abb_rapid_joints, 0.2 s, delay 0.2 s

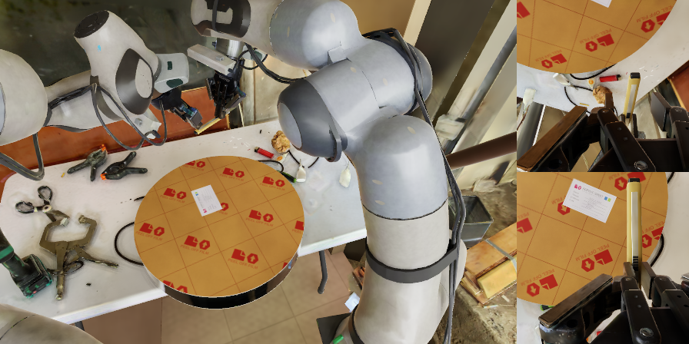R joints 39 24 -26 -86 28 98 57, 586 -36 286, -21 27 -94, 77 64 1, 14. L joints -26 -13 1 -134 -22 146 41, 508 40 330, 30 -37 -88, 77 64 0, 42. Camera -187 -10 865, 67 -12 -73, -17 -99 0
T_ROB_R: MoveAbsJ [38.5,24.5,-26.1,-85.8,28.5,98.0,57.0], vmax, fine, tool0;
T_ROB_R: g_MoveTo 13.9;
T_ROB_L: MoveAbsJ [-25.6,-13.1,1.1,-134.3,-21.9,145.8,41.2], vmax, fine, tool0;
T_ROB_L: g_MoveTo 42.2;

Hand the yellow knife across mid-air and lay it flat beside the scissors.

T_ROB_R: MoveAbsJ [39.1,22.7,-26.4,-86.9,27.6,96.9,57.9], vmax, fine, tool0;
T_ROB_R: g_MoveTo 0.1;
T_ROB_L: MoveAbsJ [-25.7,-13.1,1.1,-134.3,-21.9,145.8,41.2], vmax, fine, tool0;
T_ROB_L: g_MoveTo 41.7;
